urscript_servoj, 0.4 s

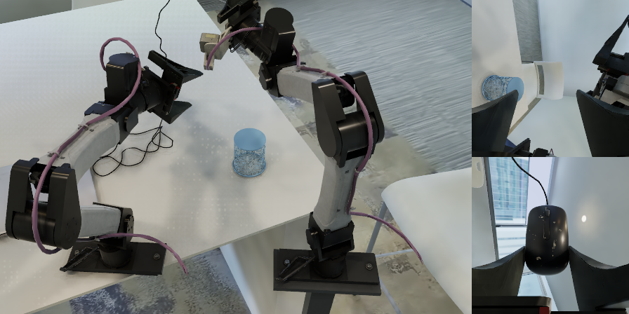R joints 25 92 65 44 -22 -100, 448 5 405, 66 70 27, -38 0 92, 62. L joints -10 51 36 -1 19 -71, 299 89 254, 84 -48 -25, 9 -33 94, 86. Camera -581 -61 938, 70 4 -71, 5 -100 0
servoj([0.4276, 1.5978, 1.1268, 0.7687, -0.3787, -1.7444]) # right
rq_move(73) # right
servoj([-0.1780, 0.8920, 0.6338, -0.0115, 0.3278, -1.2353]) # left
rq_move(4) # left

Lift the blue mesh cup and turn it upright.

servoj([0.3537, 1.7960, 1.3425, 0.9299, -0.5544, -1.8141]) # right
rq_move(191) # right
servoj([-0.2129, 0.9522, 0.7473, -0.2256, 0.3143, -0.9680]) # left
rq_move(1) # left
